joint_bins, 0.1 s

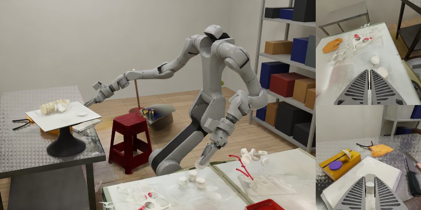R joints -69 -40 -9 -80 53 -34 -22, 719 -506 113, 79 -25 -56, -30 -95 1, 25. L joints 125 -5 -43 -149 29 50 -60, 297 485 123, 66 13 -74, -6 -97 -22, 5. Camera 956 1687 911, -32 -88 -34, -94 34 0

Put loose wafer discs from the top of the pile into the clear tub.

128 128 128 128 128 128 128 56 132 145 144 131 128 147 143 11
